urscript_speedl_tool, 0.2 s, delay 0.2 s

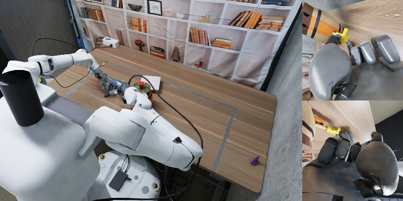R -243 795 795, -58 81 5, -13 -3 -99, 47, tips -66 -135 233, -63 -195 232, -28 -136 138, -7 -141 132, 7 -152 120. L -204 899 911, 57 1 -82, -1 100 0, 19, tips -62 152 219, -63 183 219, -32 148 125, -15 158 120, 5 162 111. Camera 965, 0 73 68, 100 0 0

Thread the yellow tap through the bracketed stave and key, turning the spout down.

speedl(in_tool([0.000, 0.000, 0.000, 0.00, 0.00, 0.00]), a=5) # right
rq_move(120) # right
set_thumb([0.000, 0.000, 0.000]) # right
set_index([0.000, 0.000, 0.000]) # right
set_middle([0.000, 0.000, 0.000]) # right
set_ring([0.000, 0.000, 0.000]) # right
set_little([0.000, 0.000, 0.000]) # right
speedl(in_tool([-0.012, 0.000, 0.018, 0.00, 0.00, 0.00]), a=5) # left
rq_move(255) # left
set_thumb([0.000, 0.000, 0.000]) # left
set_index([0.000, 0.000, 0.000]) # left
set_middle([0.000, 0.000, 0.000]) # left
set_ring([0.000, 0.000, 0.000]) # left
set_little([0.000, 0.000, 0.000]) # left
